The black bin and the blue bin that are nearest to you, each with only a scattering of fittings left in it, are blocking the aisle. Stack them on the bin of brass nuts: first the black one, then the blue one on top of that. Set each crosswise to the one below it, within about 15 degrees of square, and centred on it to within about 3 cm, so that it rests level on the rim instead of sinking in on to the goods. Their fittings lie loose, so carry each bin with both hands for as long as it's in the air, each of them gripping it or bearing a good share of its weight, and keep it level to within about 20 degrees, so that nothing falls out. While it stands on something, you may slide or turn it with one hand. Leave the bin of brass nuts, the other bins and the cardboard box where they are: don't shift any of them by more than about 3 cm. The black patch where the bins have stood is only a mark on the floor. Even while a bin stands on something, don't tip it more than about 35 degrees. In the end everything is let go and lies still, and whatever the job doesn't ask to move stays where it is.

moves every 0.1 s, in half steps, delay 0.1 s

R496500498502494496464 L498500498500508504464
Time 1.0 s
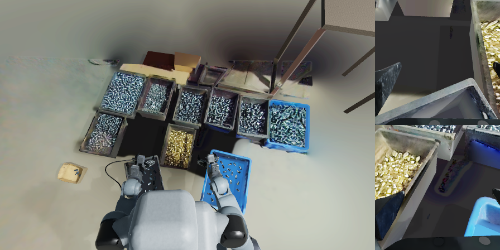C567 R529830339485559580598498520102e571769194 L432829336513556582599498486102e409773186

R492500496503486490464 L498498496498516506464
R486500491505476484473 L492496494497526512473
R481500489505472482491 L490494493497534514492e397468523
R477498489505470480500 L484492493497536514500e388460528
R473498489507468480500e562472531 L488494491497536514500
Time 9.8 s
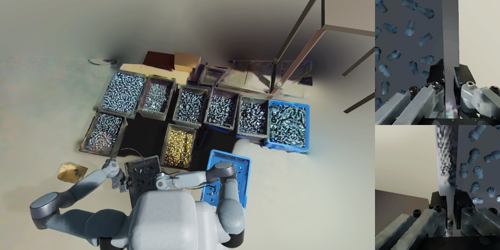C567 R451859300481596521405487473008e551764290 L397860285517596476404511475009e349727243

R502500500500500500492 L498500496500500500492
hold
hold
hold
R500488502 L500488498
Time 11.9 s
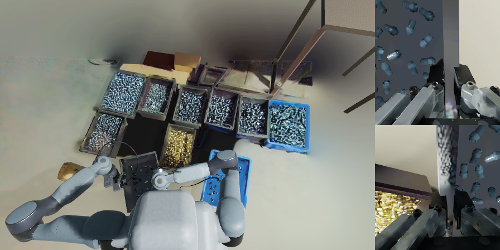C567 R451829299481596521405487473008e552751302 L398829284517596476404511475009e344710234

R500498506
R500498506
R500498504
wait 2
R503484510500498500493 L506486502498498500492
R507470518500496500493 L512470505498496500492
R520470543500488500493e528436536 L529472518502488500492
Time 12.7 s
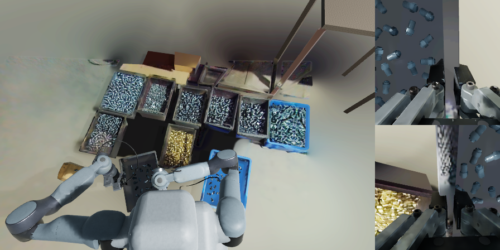C567 R451827300481596521405487472008e553749303 L398827285517595475404510473009e344710235

R529478560500482500493e542420538 L543480524502482500492
R533484564502480500493 L545484526502482500492
R529488562502480500493 L547488527500482500492
R531490562500480500493 L551490525500480500492
R529490562500482500493e536446510 L549490527500482498492
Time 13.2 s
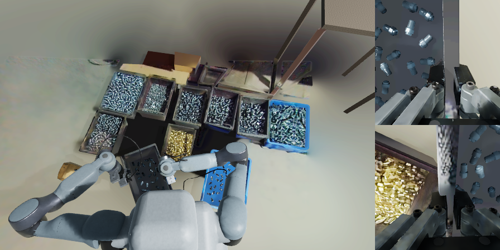C567 R457822314478596518411487456008e562736308 L407823290520596479410510458009e345713238

R527490562498482500493e534450508 L549490527500482498492
R529492566500480500493 L555492529500480500492
R529494562500482500493 L553494527502482500492
R527492564500480500493 L555492529502482498492
R529494566498478500493 L561492529500478498492
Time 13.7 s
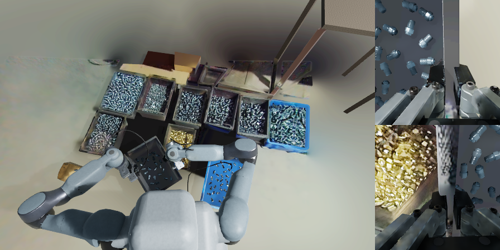C567 R465820330475596513422488439008e570724310 L420821297524596483420510441009e347719246

R529494564498482500493e511440513 L558492531500480500492
R527496562500482502493e503434516 L558494531500480500492
R528494568500478500493 L564494533500478498492
R527496562498480500493 L562494531500480498492
R525498559498482500493 L560496533502480498492
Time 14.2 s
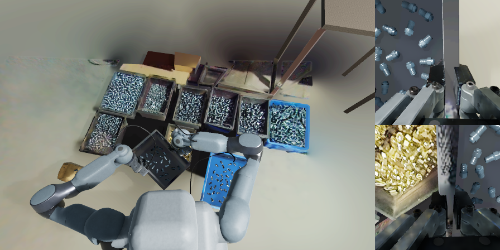C567 R471819345473596508434488426008e571713312 L433820305526596488432510428009e351726253

R527498564498480500493e467418522 L566498536502478498492
R527498562498480500493e465430520 L564496535500480498492
R525498561500480500493 L564496537500480498492e529518552
R523500561500480500493 L564498537500478498492e533516552
R521500555498482500493e455462514 L562500537502480500492
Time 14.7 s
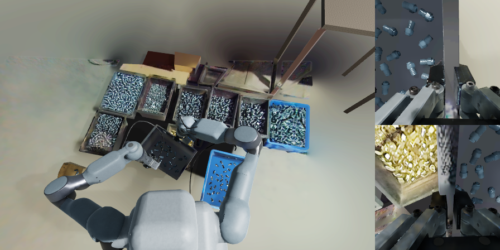C567 R477819360472596503450488414008e565700315 L447820313529596493447510416009e358733264

R521502555498482500493e445458517 L562500537502480500492
R523502559498480500493 L566498540502480498492
R521502553498482500493 L562498539502482498492
R519504553500484500493 L560502539500482498492
R517506549500484500493e451504509 L558504537500482498492
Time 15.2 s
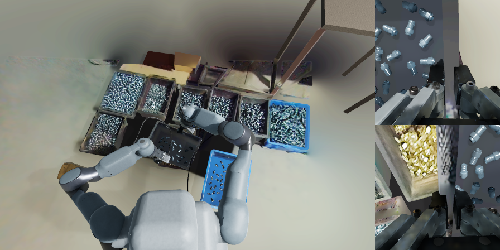C567 R482820373472596497467488407008e554695318 L462821321529596499463510408009e367739274

R512508535498490500493e462506508 L545504526500486498492
R511510527498492500493 L537506522502490500492
R507512524498492502493 L535508520502490500492
R509514521498494502493 L533508516500492498492
R503516512 L524512509
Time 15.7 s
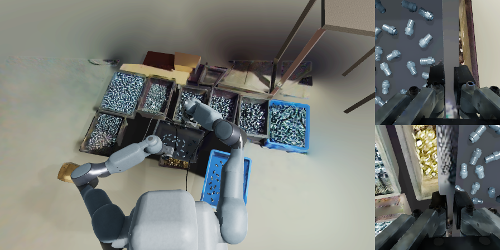C567 R485822382473596494477488403008e546698320 L471823328529596502474510404009e375743280

R502516506498498500493 L518512505500496498492
R500516504 L516512503
R500514502 L516510501
R498514500e504522498 L512510501
R496516498e506524498 L510512497
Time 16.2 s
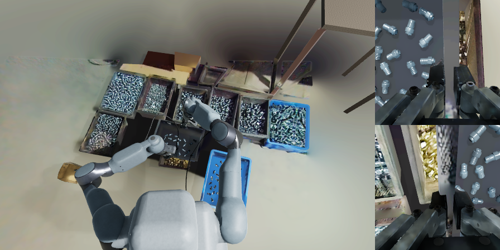C567 R486825384474596494479488403008e543702320 L473826330529596503477510403009e378746281

R494514496 L510512497
R496512496 L510508497
R498512494 L508508494
R498512494 L508508494
R498512494 L508508494
R496512494 L508508494
R498512494 L508508494
R498512494 L508508494
R498512494 L508508494
R498512494 L508508494
R498512494 L508508494
R498512494 L508508494
R498512494 L508508494
R498512494 L508508494
R498510494500500502540 L508506494500500500540
R498508494500500502540 L508504494500500500540
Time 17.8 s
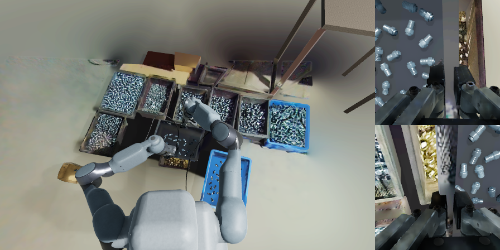C567 R486826385473596494479488403011e544704320 L473827330529596503477510403012e378746281

R501504490496500500540 L504498496500500500540
R499500490496500500532 L500490502502498500532
R500480494498500500519 L498470502502498500519
R502462496498500500510 L498452500502498500510
R510450505498508502500 L506440500504502498500
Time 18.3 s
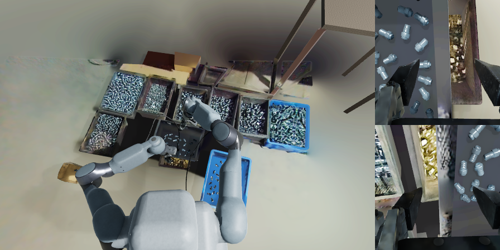C567 R486823385472596494480488403064e546703320 L474825328529596502476510403065e378746281

R514454505496512506500 L514438497506508496500
R532472510495524512500e559496491 L528448491512516493500
R543484512495532516500e571508486 L543456488517522491500
R557496511493536516500 L555466479516524493500
R560498505491536516500 L561472477516526493500
